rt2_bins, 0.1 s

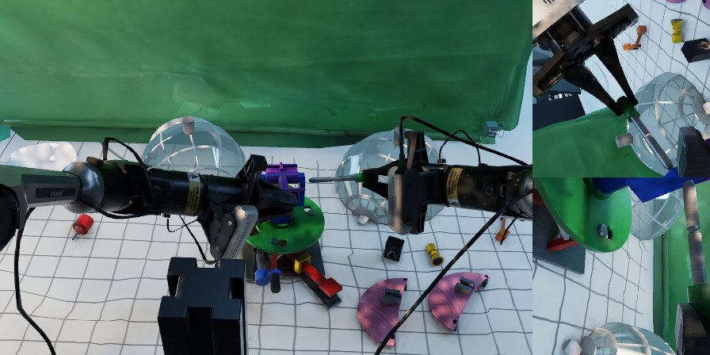R 451 -154 153, 56 73 -39, 51 7 86, 14. L 376 -27 159, 30 -89 -35, -4 35 -93, 9. Camera -228 -36 718, 76 5 -64, 6 -100 0

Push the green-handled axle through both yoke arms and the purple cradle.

0 128 128 128 128 128 128 238 128 128 128 128 128 128 255
